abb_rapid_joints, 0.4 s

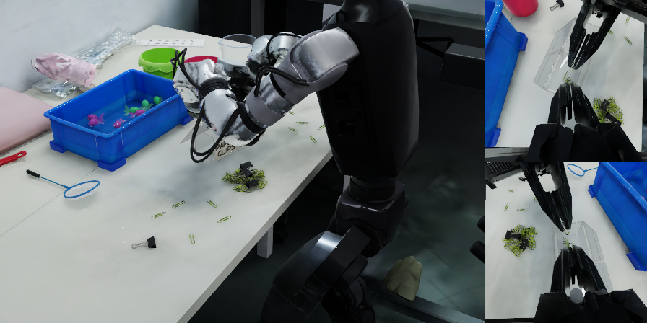R joints -37 -30 18 4 1 35 63, 305 -49 81, 21 73 -65, 95 -31 -4, 5. L joints -53 21 -32 8 10 48 -66, 309 -5 87, 9 -60 -79, -99 -17 1, 6. Camera -390 1056 759, 43 -74 -52, -86 -51 0
T_ROB_R: MoveAbsJ [-36.6,-30.1,18.5,3.8,0.7,35.2,62.8], vmax, fine, tool0;
T_ROB_R: g_MoveTo 5.4;
T_ROB_L: MoveAbsJ [-52.8,21.4,-31.6,8.0,9.8,47.8,-66.4], vmax, fine, tool0;
T_ROB_L: g_MoveTo 6.4;

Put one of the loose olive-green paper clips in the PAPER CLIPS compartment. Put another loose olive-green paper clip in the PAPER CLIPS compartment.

T_ROB_R: MoveAbsJ [-37.3,-30.2,18.4,3.7,0.8,34.6,63.0], vmax, fine, tool0;
T_ROB_R: g_MoveTo 0.0;
T_ROB_L: MoveAbsJ [-53.3,21.4,-31.7,8.0,9.8,47.8,-66.7], vmax, fine, tool0;
T_ROB_L: g_MoveTo 0.0;
